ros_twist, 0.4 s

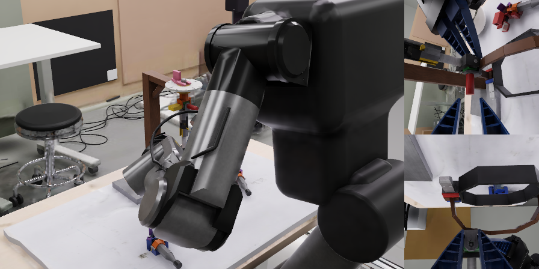R 390 -23 153, 0 81 -59, -100 0 0, 17. L 364 64 173, 60 -71 -37, -55 -2 -84, 22. Camera -554 884 768, 65 -65 -40, -71 -70 0

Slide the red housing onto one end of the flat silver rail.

right_twist: {linear: {x: 0.000, y: 0.000, z: 0.000}, angular: {x: 0.00, y: 0.00, z: 0.00}}
right_gripper: {position: 0.000}
left_twist: {linear: {x: 0.034, y: 0.008, z: -0.031}, angular: {x: -0.06, y: 0.71, z: -0.07}}
left_gripper: {position: 0.022}
